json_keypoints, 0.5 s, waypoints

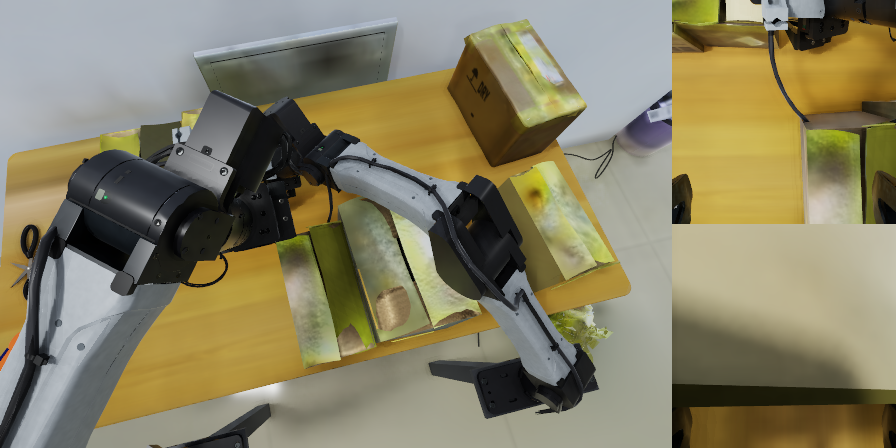R 502 100 49, 39 60 -70, 88 0 48, 90. L 306 110 263, 35 0 -94, 1 -100 1, 90. Camera 120 26 709, 33 -8 -94, -22 -97 0
{"right": {"points": [456.2, 27.9, 133.4, 454.4, 99.8, 22.9, 550.5, 99.9, 75.8]}, "left": {"points": [264.5, 110.6, 375.9, 306.9, 55.3, 263.8, 305.3, 165.2, 262.9]}}

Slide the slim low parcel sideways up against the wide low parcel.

{"right": {"points": [454.2, -1.8, 153.5, 447.9, 70.9, 43.5, 548.6, 62.3, 87.2]}, "left": {"points": [252.6, 81.2, 368.1, 299.2, 29.3, 256.1, 296.8, 138.9, 258.0]}}
